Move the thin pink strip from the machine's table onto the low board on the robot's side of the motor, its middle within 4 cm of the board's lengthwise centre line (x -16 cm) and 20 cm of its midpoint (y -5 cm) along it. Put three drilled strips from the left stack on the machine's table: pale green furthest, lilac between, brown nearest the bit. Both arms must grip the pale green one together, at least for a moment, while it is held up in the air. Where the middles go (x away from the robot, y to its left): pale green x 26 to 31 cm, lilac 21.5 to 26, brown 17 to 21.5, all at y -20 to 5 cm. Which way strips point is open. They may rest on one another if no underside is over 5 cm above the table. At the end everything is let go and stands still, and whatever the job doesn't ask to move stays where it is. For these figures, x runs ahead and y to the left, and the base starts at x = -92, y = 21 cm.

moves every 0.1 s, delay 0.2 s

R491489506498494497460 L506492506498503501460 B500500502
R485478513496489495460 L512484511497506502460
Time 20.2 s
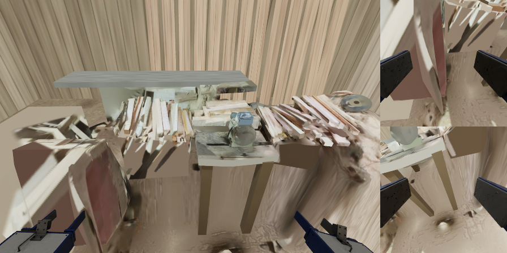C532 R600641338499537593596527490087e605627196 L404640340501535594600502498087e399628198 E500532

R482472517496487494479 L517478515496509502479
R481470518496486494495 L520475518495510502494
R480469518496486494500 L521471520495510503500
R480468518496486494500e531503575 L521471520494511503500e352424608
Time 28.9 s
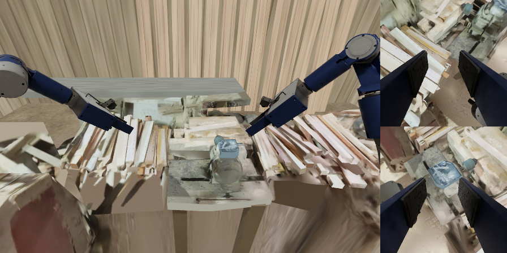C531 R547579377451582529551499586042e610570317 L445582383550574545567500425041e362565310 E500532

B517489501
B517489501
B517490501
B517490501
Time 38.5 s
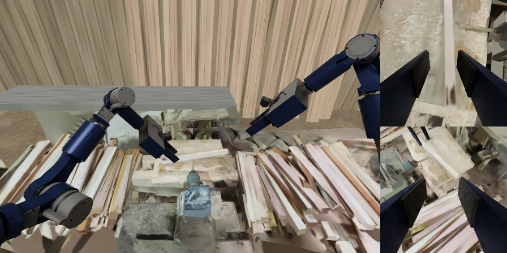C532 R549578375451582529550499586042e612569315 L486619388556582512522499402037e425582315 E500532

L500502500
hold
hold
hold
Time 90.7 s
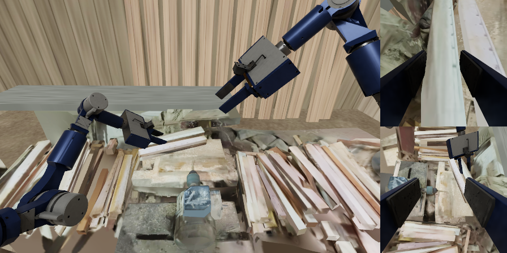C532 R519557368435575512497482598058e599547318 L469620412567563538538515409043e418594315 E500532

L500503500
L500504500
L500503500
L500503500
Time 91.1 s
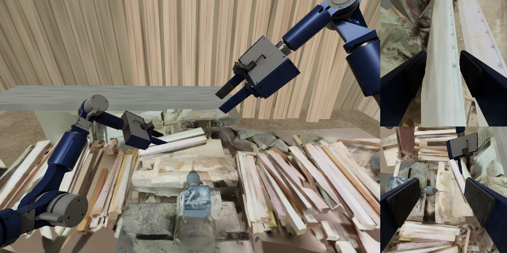C532 R519557368435575512497482598058e599547318 L469622412567563539538516409043e418595315 E500532

L500505500
L500503500
L500503500
L500504500
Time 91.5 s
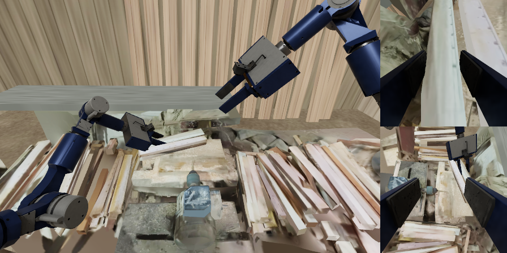C532 R519557368435575512497482598058e599547318 L469623412567563539538516409043e418595314 E500532

L500503500
L500504500
L500500500
L500500500
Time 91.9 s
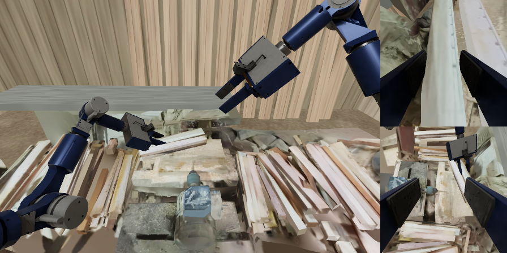C532 R519557368435575512497482598058e599547318 L469623413568562539538516409043e418596314 E500532

hold
L499500500
L499499499
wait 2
L500501500500500500514
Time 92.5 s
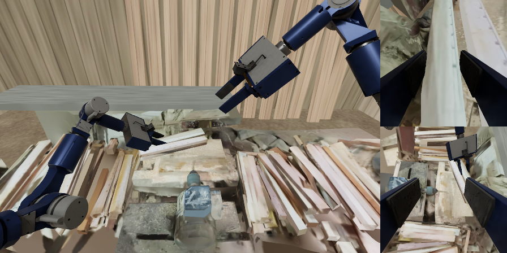C532 R519557368435575512497482598058e599547318 L470623413568562539538516409043e418596314 E500532

L500501500500500500510
L499500500500500500507
L500500500
hold
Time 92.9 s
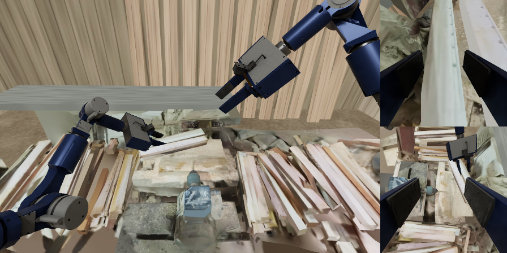C532 R519557368435575512497482598058e599547318 L469623413568562539538516409054e418596314 E500532

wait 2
L499487498
L498472497
L496473496500494499500
L495480494499489498500
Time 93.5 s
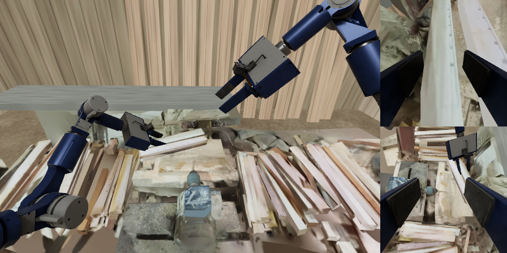C532 R519557368435575512497482598058e599547318 L469620412567563538538515409053e419596314 E500532

L495489492498486497500
L495491492499484496500
L494491491499483496500
L494492489498483497500
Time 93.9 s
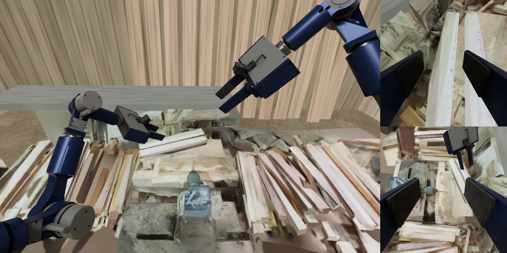C532 R519557368435575512497482598058e599547318 L466611410562561550555512417053e424600311 E500532

L494491489498483497500
L493491489498483496500
L493491489498484496500
L493491489499483497500
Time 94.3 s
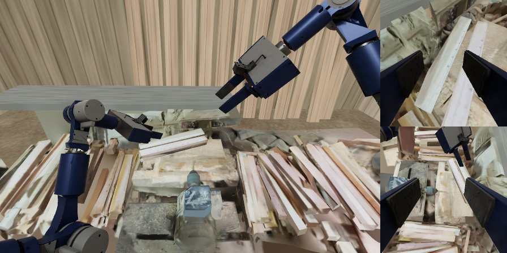C532 R519557368435575512497482598058e599547318 L463607405550559563575507434053e434607303 E500532

L493491489499483497500
L493491489498484496500
L496495494499491498500
hold
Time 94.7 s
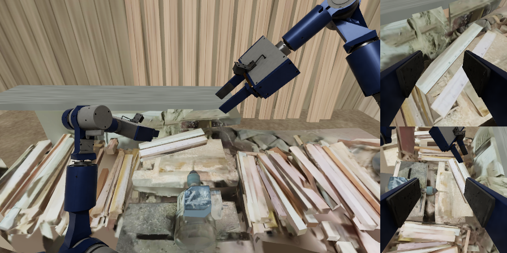C532 R519557368435575512497482598058e599547318 L460602401535559573590501456053e444608297 E500532

hold
hold
hold
L495503496499498501500e499503498
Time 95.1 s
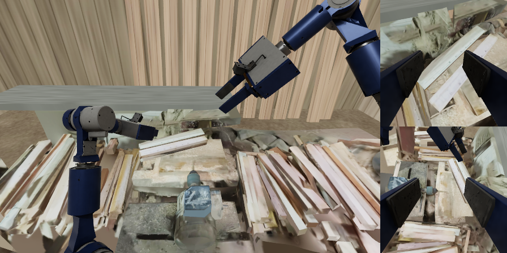C532 R519557368435575512497482598058e599547318 L460601400533558574592500460053e446609295 E500532

L481512485498494503500e494513493
L465523471496490505500e489525486
L456531456494487506500e484533480
L453535443493484505500e481538472
L456537435493484503500e481538466
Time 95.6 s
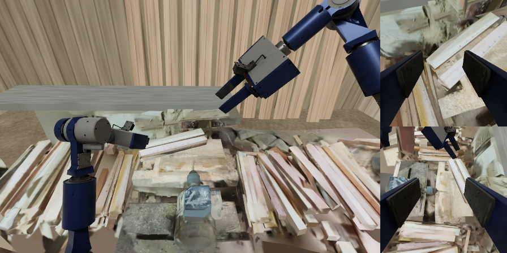C532 R519557368435575512497482598058e599547318 L449608391521563575596503471053e443615290 E500532

L462537432493486500500e482534463
L470534435493488497500e484529464
L478528447493490496500e487521471
L488517467496494498500e492512482
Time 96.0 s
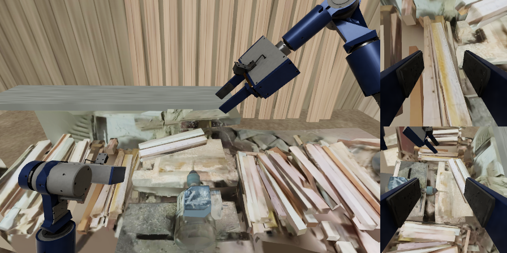C532 R519557368435575512497482598058e599547318 L431623363503571571600503493053e435630278 E500532

L496506488e497504493
L499502498
hold
hold
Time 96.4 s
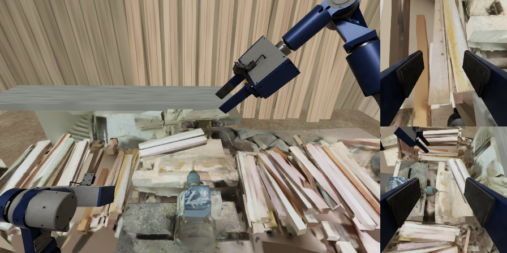C532 R519557368435575512497482598058e599547318 L427629352500574567600500500053e432635270 E500532

hold
L500501500500501499488
L499503500500501499488
L499503500
L499504499
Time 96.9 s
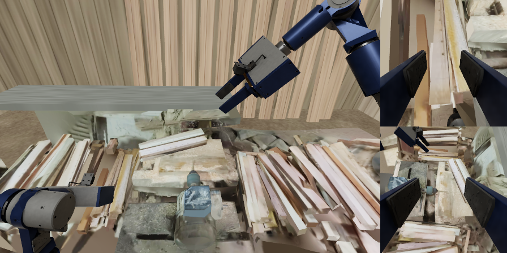C532 R519557368435575512497482598058e599547318 L426629352500574567600500500043e432635270 E500532

L499504499
L500503499
L500503500
L500504500
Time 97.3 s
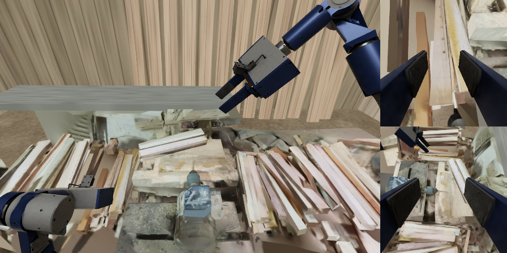C532 R519557368435575512497482598058e599547318 L426631351501574567600500500042e431636268 E500532

L500503500
L500503500
L500504500e504500497
L500503500e505499498
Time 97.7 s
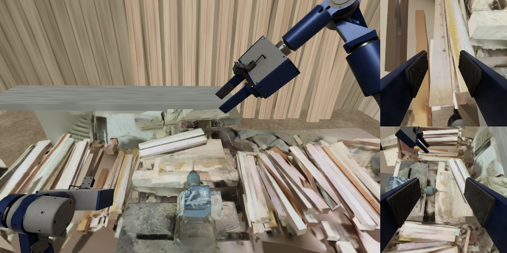C532 R519557368435575512497482598058e599547318 L426632351501574567600499500042e431637267 E500532

L500503500
L500503500
L500503500
L500503500
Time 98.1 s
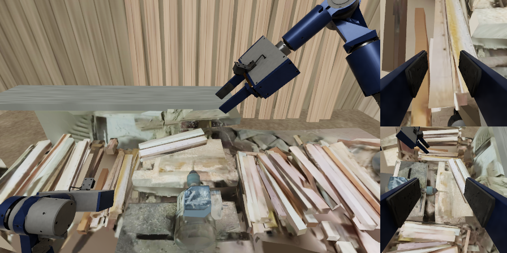C532 R519557368435575512497482598058e599547318 L426633351501574567600499500042e431637265 E500532

L500504499
L500503500
L500503500
L500504500
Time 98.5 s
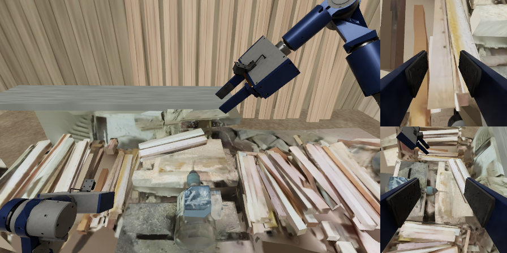C532 R519557368435575512497482598058e599547318 L426635351501574567600499500042e431638263 E500532

L500503500
L500502500
L500503500e504499497
L500503500e505499498
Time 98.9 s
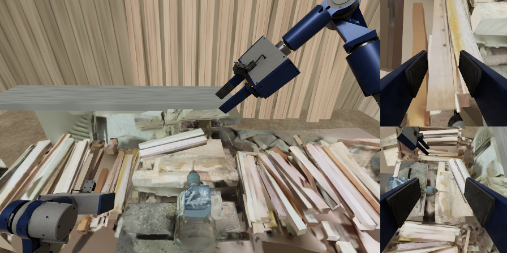C532 R519557368435575512497482598058e599547318 L426636351501574567600499500042e431638262 E500532

L501503500
L500504500
L500503500
hold
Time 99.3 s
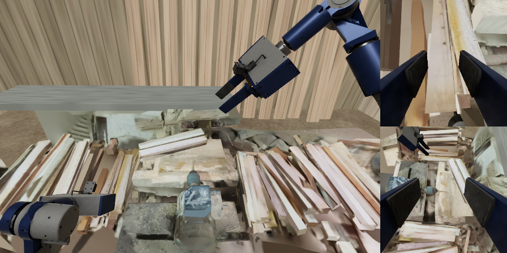C532 R519557368435575512497482598058e599547318 L426637351501574567600499500042e432638261 E500532

hold
hold
hold
L500500499499500500460
L500500500499500500460
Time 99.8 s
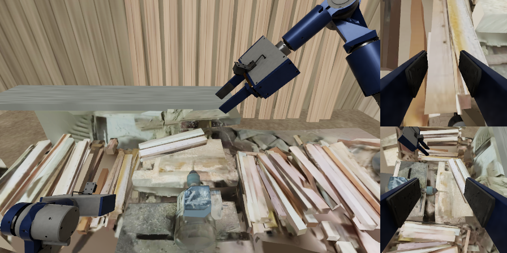C532 R519557368435575512497482598058e599547318 L426638351501574567600499500042e431639260 E500532

L500500500500500500467
L500500500500500500468
L500500500500500500468
L500486500
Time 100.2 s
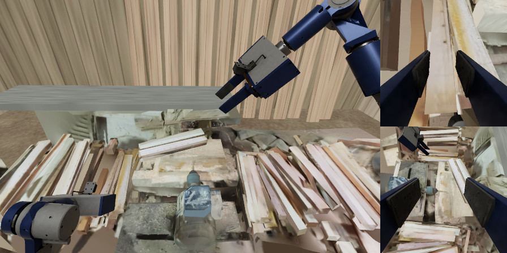C532 R519557368435575512497482598058e599547318 L426638351501574567600499500033e432638261 E500532

L501473500
L506467507501503500490
L510467511500505500490
L513474512500510500490
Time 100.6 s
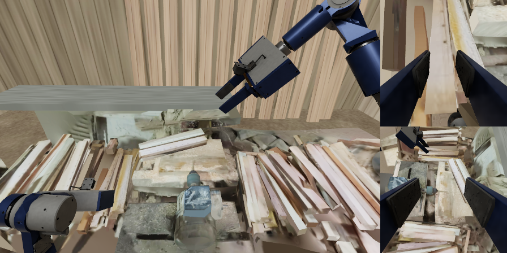C532 R519557368435575512497482598058e599547318 L426631351501575566600500499033e434635268 E500532

L514482512501516500490
L517483515501517500490
L520482517500517500490
L520482517500517500490
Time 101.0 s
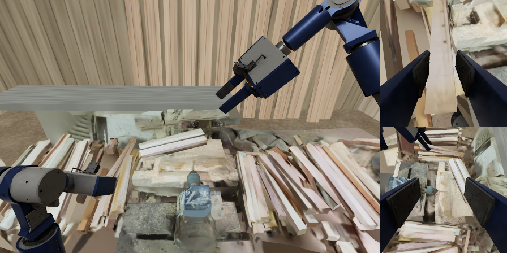C532 R519557368435575512497482598058e599547318 L432621356513575565598500481033e435628281 E500532

L519482517500517499490
L520482517501517499490
L520481518501517500490
L521482517500517500490
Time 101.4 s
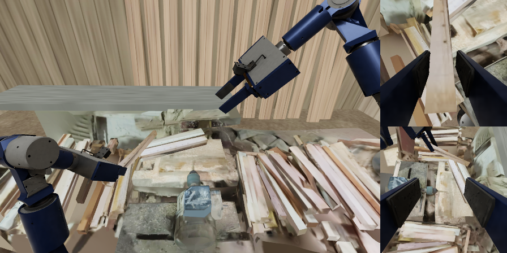C532 R519557368435575512497482598058e599547318 L441614363530575559589499455033e435619292 E500532

L520481517500517500490
L519482517500517500490
L520481517501517499490
L520482517501517500490
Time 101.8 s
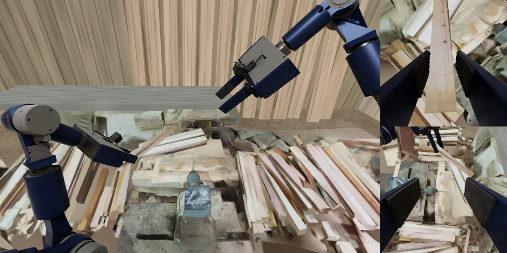C532 R519557368435575512497482598058e599547318 L450607371544575549575499434033e433610302 E500532

L520482517500517500490
L511490509500509500490
L502495502
L500500500
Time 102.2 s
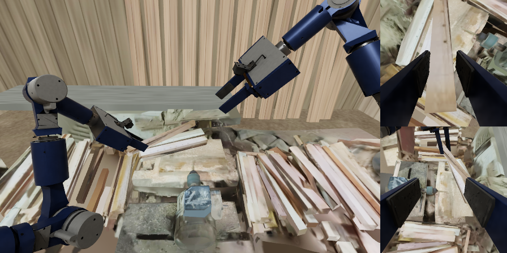C532 R519557368435575512497482598058e599547318 L458600377555575537557499418033e429600309 E500532

hold
hold
L509513506501504502490e501505497
L528544515504512507490e504517489
L541570518506517510490e506526483
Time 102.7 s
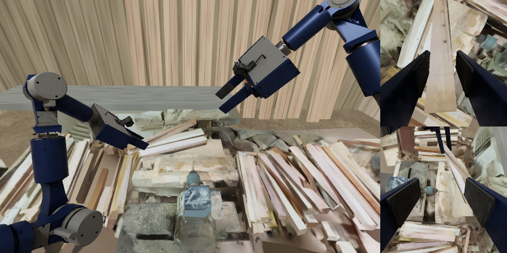C532 R519557368435575512497482598058e599547318 L459600378555575537555500417033e429600309 E500532

L534560510505513508490e506522484
L514528502502505503490e503510492
L502505500
hold
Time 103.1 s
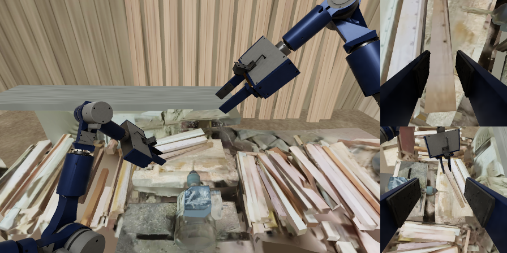C532 R519557368435575512497482598058e599547318 L472623384553578532538512408033e431607304 E500532

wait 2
L500502500
L500504500
L500503500
L500503500
L500504501
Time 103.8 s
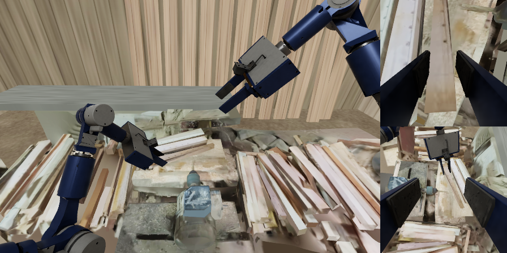C532 R519557368435575512497482598058e599547318 L472624384553578532538512408033e431608304 E500532

L500504500
L500503500
L500504500
L500503500
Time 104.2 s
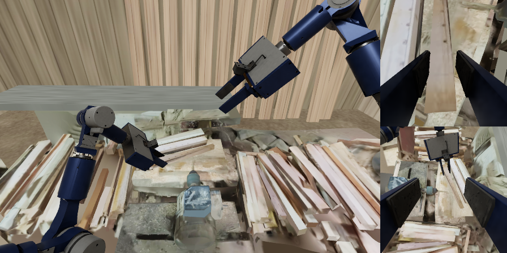C532 R519557368435575512497482598058e599547318 L472625384554578532538512408033e431609303 E500532

L500500500
hold
hold
L499499499
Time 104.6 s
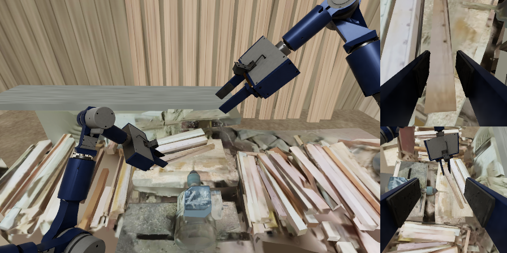C532 R519557368435575512497482598058e599547318 L473625384554578533538512408033e431609303 E500532

L499498499
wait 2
L500500500500500500514
L500500500500500500509
L500500500500500500505
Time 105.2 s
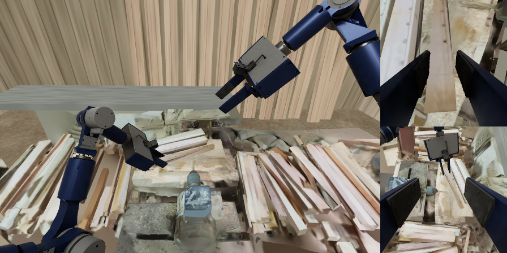C532 R519557368435575512497482598058e599547318 L472625384554578533538512408034e431609303 E500532

hold
hold
hold
hold
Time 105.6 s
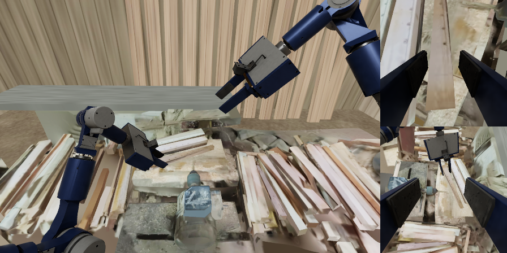C532 R519557368435575512497482598058e599547318 L472625384554578533538513408042e431609303 E500532

L499489500
L499478499
L493472496499497499500
L487471493499494498500
L480471488498491497500
L473473484497488497500
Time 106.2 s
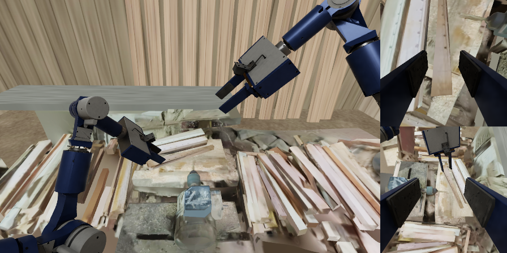C532 R519557368435575512497482598058e599547318 L470617382553578533541511409042e432605305 E500532

L470473483497487497500
L470473483497487496500
L473475485497488496500
L477479487497490497500
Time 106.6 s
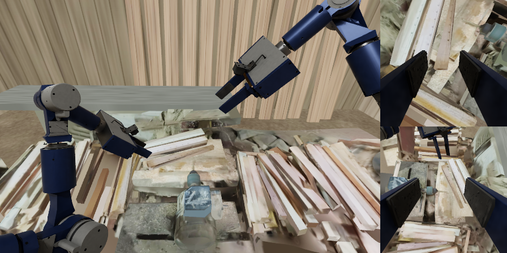C532 R519557368435575512497482598058e599547318 L458605375550577539557504418042e433602307 E500532

L488489493499495499500
L497497498
L500499500
hold
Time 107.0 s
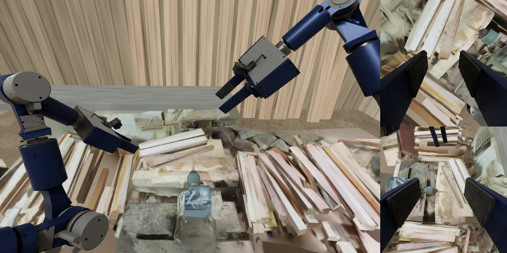C532 R519557368435575512497482598058e599547318 L450597371548576543566500425042e433599308 E500532

hold
hold
hold
hold
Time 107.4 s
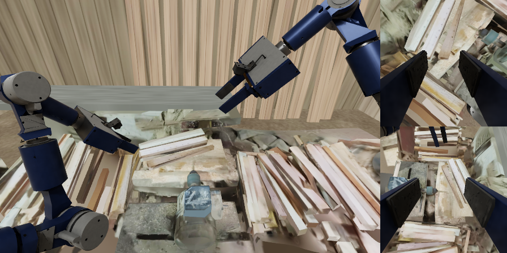C532 R519557368435575512497482598058e599547318 L450597371548576543566500425042e433599308 E500532

hold
hold
hold
hold
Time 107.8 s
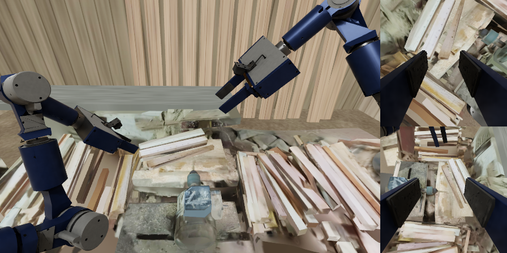C532 R519557368435575512497482598058e599547318 L450597371548576543566500425042e433599308 E500532

hold
hold
hold
hold
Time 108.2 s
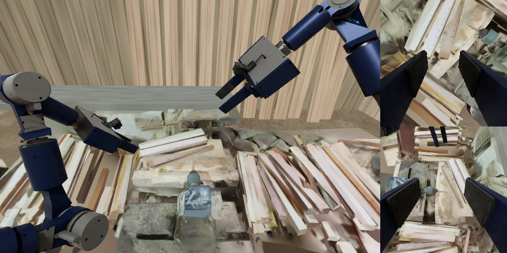C532 R519557368435575512497482598058e599547318 L450597371548576543566500425042e433599308 E500532

done
